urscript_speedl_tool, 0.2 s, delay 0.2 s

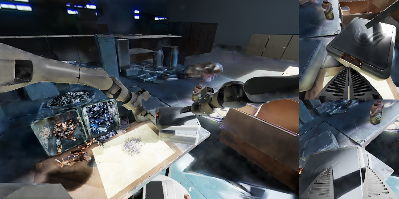R 244 447 597, -16 74 65, 97 24 -4, 93. L 20 479 597, 55 78 30, 46 1 -89, 0. Base. Camera 636, 0 50 87, 100 0 0

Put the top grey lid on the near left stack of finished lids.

speedl(in_tool([-0.037, -0.070, -0.048, 0.13, -0.03, -0.18]), a=5) # right
rq_move(59) # right
speedl(in_tool([-0.065, 0.067, -0.088, -0.02, -0.01, -0.02]), a=5) # left
rq_move(255) # left
set_base([0.000, 0.000, 0.00])
